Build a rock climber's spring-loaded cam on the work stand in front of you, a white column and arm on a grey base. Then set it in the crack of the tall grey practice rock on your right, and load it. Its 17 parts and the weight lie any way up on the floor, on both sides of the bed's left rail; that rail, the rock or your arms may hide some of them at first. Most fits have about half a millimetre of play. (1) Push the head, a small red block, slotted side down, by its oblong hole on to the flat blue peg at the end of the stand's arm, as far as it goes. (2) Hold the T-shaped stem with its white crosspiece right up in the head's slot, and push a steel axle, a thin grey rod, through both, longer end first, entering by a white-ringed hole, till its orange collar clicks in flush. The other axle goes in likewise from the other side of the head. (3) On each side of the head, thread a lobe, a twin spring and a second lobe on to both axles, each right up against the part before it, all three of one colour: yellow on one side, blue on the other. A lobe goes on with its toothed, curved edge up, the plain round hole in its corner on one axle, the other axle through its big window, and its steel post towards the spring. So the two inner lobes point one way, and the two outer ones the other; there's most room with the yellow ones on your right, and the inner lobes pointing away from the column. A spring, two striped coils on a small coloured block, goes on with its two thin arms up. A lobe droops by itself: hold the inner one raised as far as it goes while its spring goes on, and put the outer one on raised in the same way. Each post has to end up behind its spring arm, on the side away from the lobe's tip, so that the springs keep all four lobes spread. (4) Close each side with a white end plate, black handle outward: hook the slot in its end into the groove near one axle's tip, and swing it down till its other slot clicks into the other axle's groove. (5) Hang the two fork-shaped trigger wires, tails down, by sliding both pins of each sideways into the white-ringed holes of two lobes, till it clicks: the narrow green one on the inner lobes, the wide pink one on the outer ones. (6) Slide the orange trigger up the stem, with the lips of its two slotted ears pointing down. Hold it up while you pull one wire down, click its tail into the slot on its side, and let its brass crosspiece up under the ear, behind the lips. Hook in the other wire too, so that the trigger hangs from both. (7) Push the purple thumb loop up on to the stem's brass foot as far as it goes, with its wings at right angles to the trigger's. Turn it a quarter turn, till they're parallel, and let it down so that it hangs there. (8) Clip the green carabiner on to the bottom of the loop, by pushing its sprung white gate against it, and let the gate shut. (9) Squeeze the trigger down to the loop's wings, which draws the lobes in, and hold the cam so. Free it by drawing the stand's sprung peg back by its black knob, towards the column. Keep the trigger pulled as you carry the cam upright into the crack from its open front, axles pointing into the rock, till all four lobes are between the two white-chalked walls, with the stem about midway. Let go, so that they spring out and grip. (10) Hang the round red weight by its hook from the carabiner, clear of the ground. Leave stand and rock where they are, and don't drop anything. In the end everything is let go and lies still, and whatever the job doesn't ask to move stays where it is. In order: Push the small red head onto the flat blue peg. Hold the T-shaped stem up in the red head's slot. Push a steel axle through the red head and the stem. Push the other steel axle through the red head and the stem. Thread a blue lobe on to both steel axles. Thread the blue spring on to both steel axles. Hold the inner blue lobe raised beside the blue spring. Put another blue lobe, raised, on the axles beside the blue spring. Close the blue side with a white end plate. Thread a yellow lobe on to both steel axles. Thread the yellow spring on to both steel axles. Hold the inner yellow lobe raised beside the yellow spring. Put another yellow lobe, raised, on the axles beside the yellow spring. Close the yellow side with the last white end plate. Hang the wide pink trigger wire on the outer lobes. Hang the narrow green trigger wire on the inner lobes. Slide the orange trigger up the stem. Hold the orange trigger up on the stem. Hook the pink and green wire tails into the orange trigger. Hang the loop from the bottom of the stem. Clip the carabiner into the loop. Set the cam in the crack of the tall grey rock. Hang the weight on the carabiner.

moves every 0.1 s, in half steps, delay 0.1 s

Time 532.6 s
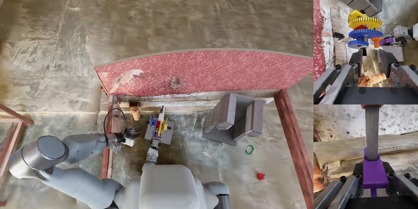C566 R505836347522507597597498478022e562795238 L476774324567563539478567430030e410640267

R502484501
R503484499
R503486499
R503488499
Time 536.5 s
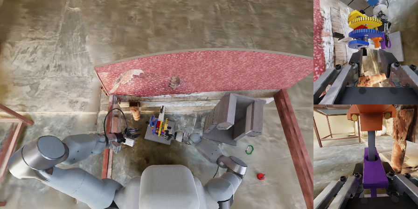C566 R497831342403505523523499597022e611773266 L476774324567563539478567430030e410640267

hold
hold
R500500500500498500490
R498504499500496500490
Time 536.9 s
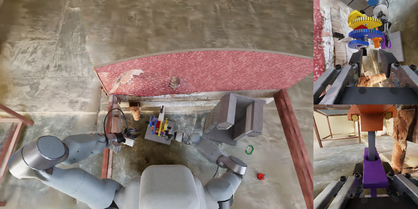C566 R497831342403505522522499597022e611773267 L476774324567563539478567430030e410640267

R499504502
R500504500
R502504501500504500490e495512479
R502504501500508500490e498516470
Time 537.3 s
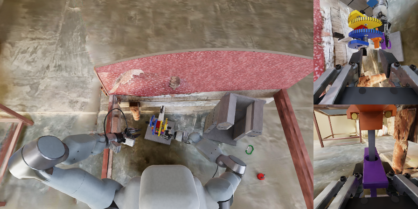C566 R497831342402505521521499598022e610773267 L476774324567563539478567430030e410640267

R502502501500508500490
hold
R501504498500498500490
R503506499500496500490
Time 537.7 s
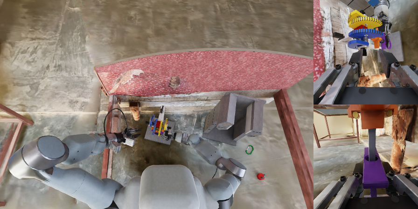C566 R497832342403505524524499597022e610775264 L476774324567563539478567430030e410640267

R502508501e489510494
R503506499e493508492
R503506499
R504506497
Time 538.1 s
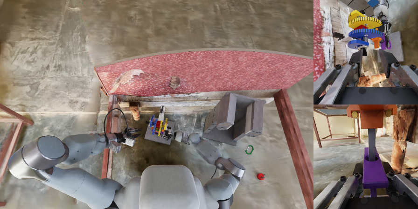C566 R497832342403504523523498597022e609776263 L476774324567563539478567430030e410640267

R503506499
R503506499
R504506497
R504506497
R501506498
R501506498
R504506497
R504506497
R503506499
R501506498
R504506497
R504506497
R501506498
R501506498
R504506497
R504506497
R501506498
R501506498
R504506497
R504506497
R503506499
R501506498498500499516
R504504497498500499516
R504504497498500499514
R501502498498500499505
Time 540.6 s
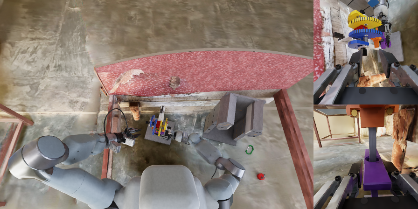C566 R497832342403505523523499597034e609776263 L476774324567563539478567430030e410640267

R501502498
hold
R504504500
R504504500
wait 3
R516500495
R532498492
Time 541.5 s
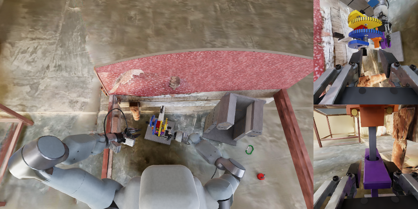C566 R497832342403505523523499597037e609776263 L476774324567563539478567430030e410640267

R540498490
R539494492
R537494491e510502473
R538494493e507504470
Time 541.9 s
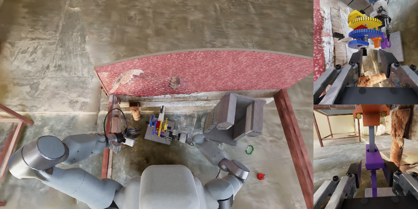C566 R505832340403505522522499597037e613774261 L476774324567563539478567430030e410640267

R537496495
R540496494
R541496492
R541496491501500498500
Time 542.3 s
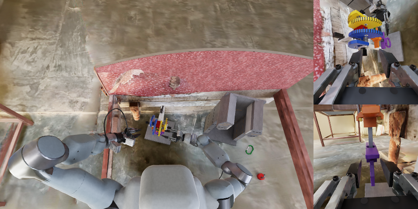C566 R513832338403505523523500597037e616773256 L476774324567563539478567430030e410640267

R553504490503498490500e520490472
R564510487506496485500e524486468
R545506497505500491500
R545510493505498487500
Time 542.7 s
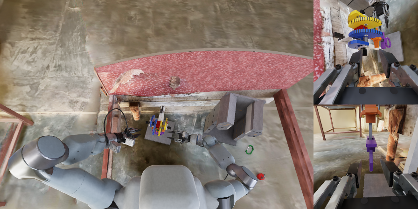C566 R523833336403511521521496598037e620770252 L476774324567563539478567430030e410640267

R553516486506496481500
R571520486507496474500
R566520483506494476500e529474477
R564516483508494477500e523478474
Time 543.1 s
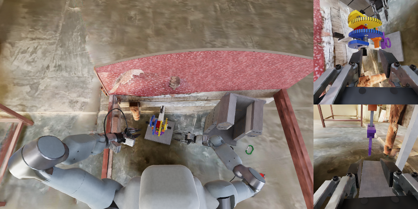C566 R535837333405524519517489598037e626765249 L476774324567563539478567430030e410640267

R568516484509496480500
R546510491505496487500
R544510490506496485500
R556514485508494481500
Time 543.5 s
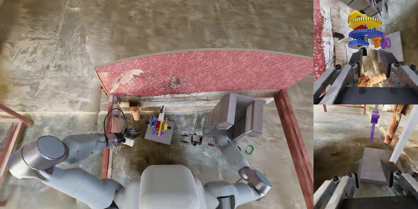C566 R546840330408536517512483598037e631760246 L476774324567563539478567430030e410640267

R571516482510492478500
R545510488506494485500e511486483
R543508487506496485500e509488480
R554512484509494484500
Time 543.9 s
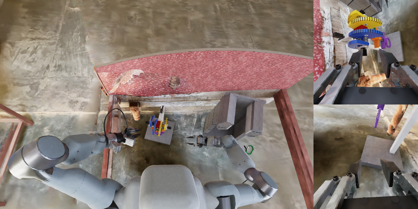C566 R557842327413546515505478597037e634755244 L476774324567563539478567430030e410640267

R570516481511492481500
R549510490508496486500
R547510489506496485500
R556512485509492484500
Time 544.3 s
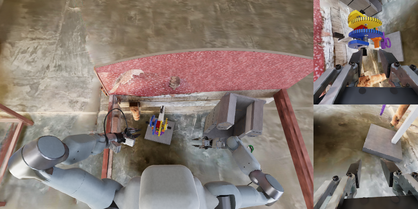C566 R568845324418555515498472596037e637751241 L476774324567563539478567430030e410640267

R570514484511492481500
R550510491506496485500
R547508489505494487500e506488485
R556512489509492484500e506486485
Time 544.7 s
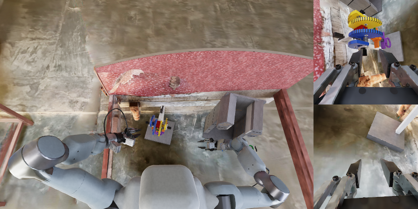C566 R579848321424564514490468594037e640745239 L476774324567563539478567430030e410640267

R571516486511494481500
R550510491508496486500
R549508490505494487500
R557510492507492483500
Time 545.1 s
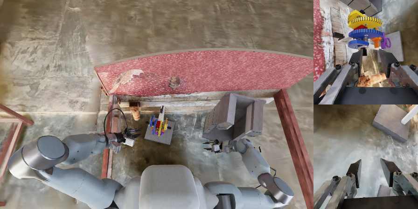C566 R591851318432572514481464591037e642741236 L476774324567563539478567430030e410640267

R575514493509494480500
R550510495507496488500
R549510493505496487500
R562512495508494481500
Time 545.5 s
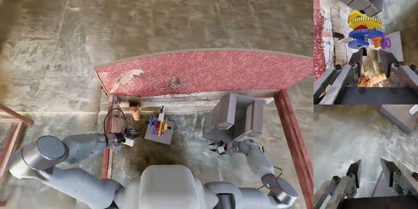C566 R603853316440578515473463589037e644737236 L476774324567563539478567430030e410640267

R575514495509494480500
R549510497505496487500
R549512497503496486500
R561512501505494482500
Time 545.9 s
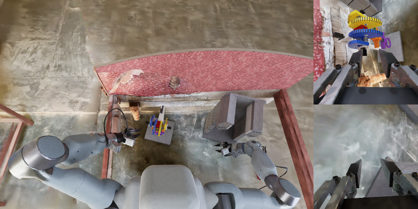C566 R613855315448584516466462586037e645734235 L476774324567563539478567430030e410640267

R577514501507494479500
R553510504506496485500
R549510502503496486500
R562512504505494482500
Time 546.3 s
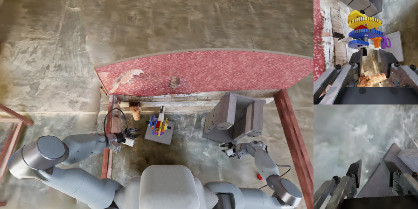C566 R626858315459590517457464583037e645732235 L476774324567563539478567430030e410640267

R575514504507494479500
R553508504505498487500
R551510503503498486500
R564514503503494481500e501494510
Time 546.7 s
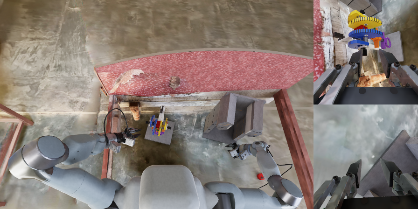C566 R638861315469593519450467580037e645732235 L476774324567563539478567430030e410640267

R572514505504494480500e502494513
R552510501501496485500
R550510500501494485500
R563512502503492481500
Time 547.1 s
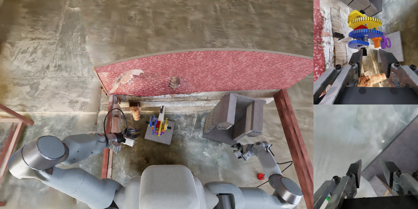C566 R650863315480596520443473577037e645731236 L476774324567563539478567430030e410640267

R572516502504494480500
R547512501502496488500
R547512498500494487500
R562512499502492480500
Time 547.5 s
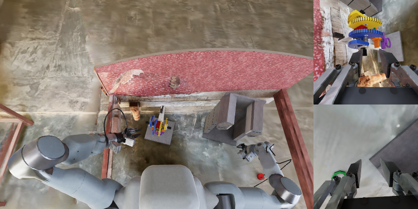C566 R662865315491597521436479574037e645733237 L476774324567563539478567430030e410640267

R572516498503492479500
R547512498502494488500
R547512498502494488500e499502511
R560512499503492481500e499504511
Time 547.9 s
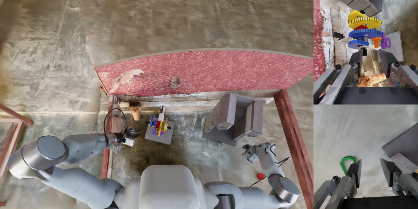C566 R673868314502598522430486570037e644735238 L476774324567563539478567430030e410640267

R570514493502490480500
R549510495500494487500
R539510496501496489500
R536508497503494490500
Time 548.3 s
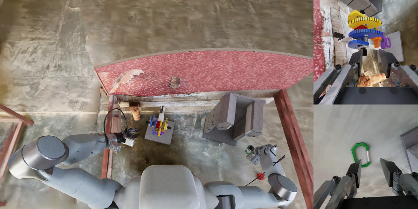C566 R685870313512596523425494566037e644736239 L476774324567563539478567430030e410640267

R534510496501494489500
R530508496500496491500
R519506499501496494500
R516504500
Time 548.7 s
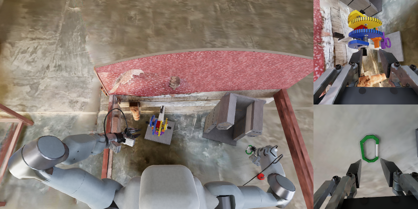C566 R691871313518595525423498563037e643738240 L476774324567563539478567430030e410640267

R513504500502498496500
R512504500502498496500
R513506498500498496500
R513508498500498496500
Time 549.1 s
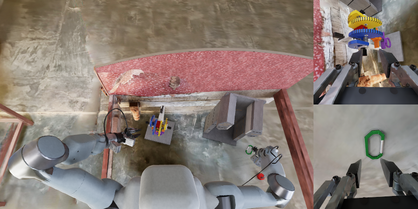C566 R695871312520594526422500562037e643738240 L476774324567563539478567430030e410640267

R506504501
hold
hold
hold
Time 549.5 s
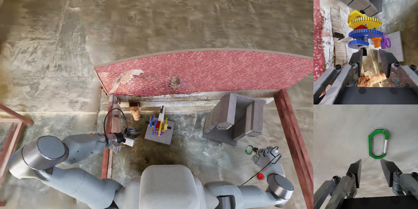C566 R696872312522594526421501562037e642740241 L476774324567563539478567430030e410640267

hold
R503524506500498500488
R506542510500498500488
R504546509499502502491
R508526507
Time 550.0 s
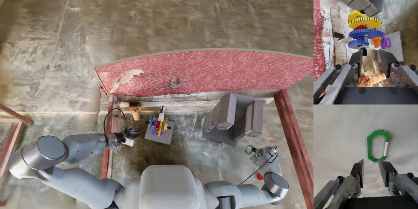C566 R696876313521594527420501561028e641744242 L476774324567563539478567430030e410640267

R512518507
R509520505
R503522504
R505516503
